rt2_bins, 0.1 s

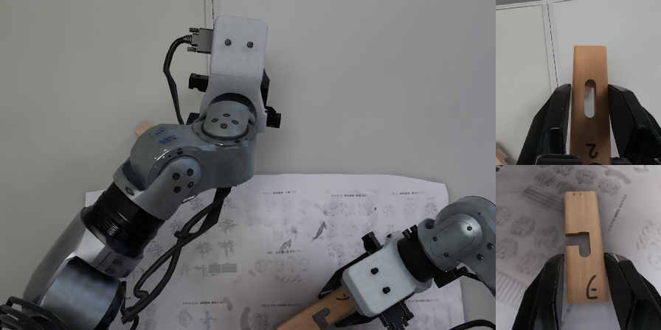R 190 -101 14, -44 63 -64, 82 57 0, 28. L 423 24 90, 77 -2 -64, -3 -100 0, 28. Camera 117 -12 708, 31 3 -95, 10 -99 0

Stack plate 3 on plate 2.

0 128 128 128 128 127 127 255 128 128 128 128 128 128 255
